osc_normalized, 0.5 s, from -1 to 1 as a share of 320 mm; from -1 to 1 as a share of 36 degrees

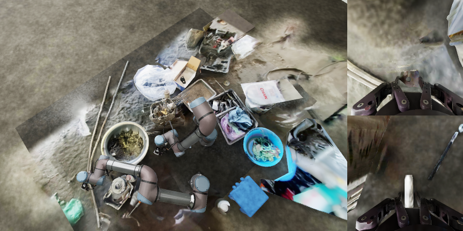R 403 -35 18, 0 -1 -100, -77 64 -1, 46. L 902 385 30, 8 8 -99, -72 70 0, 61. Camera 227 220 1683, 8 -33 -94, -97 -23 0

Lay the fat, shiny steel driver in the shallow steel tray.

[-0.001, -0.001, 0.000, 0.000, 0.000, 0.000, -0.06, -0.002, 0.000, 0.001, 0.000, 0.000, 0.000, -0.25]
